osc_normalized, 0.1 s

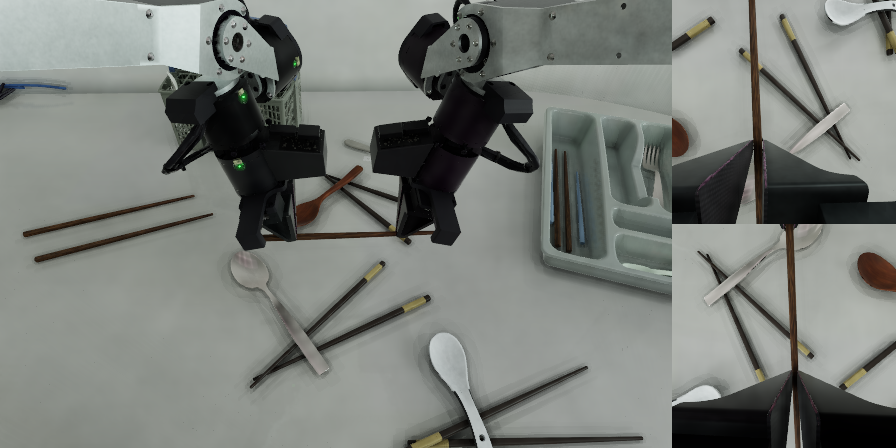R 378 -80 98, 1 27 -96, 100 2 1, 5. L 372 56 103, -1 -25 -97, -100 2 1, 5. Camera 28 -1 467, 70 0 -72, 0 -100 0

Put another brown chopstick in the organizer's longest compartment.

[0.004, 0.000, 0.002, 0.000, 0.000, 0.000, 1.00, 0.000, 0.000, 0.000, 0.000, 0.000, 0.000, 1.00]
